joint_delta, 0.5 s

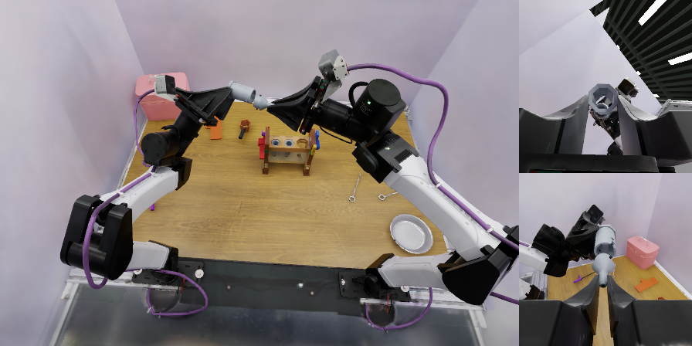R joints 39 74 76 7 -32 5, 262 22 440, 32 93 15, 95 -33 0, 11. L joints -14 74 41 80 24 -95, 298 127 440, 51 -55 66, -66 23 71, 37. Camera -171 36 843, 54 2 -84, 6 -100 2

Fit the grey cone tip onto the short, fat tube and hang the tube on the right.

R505510520499512496489 L500498500500500500463
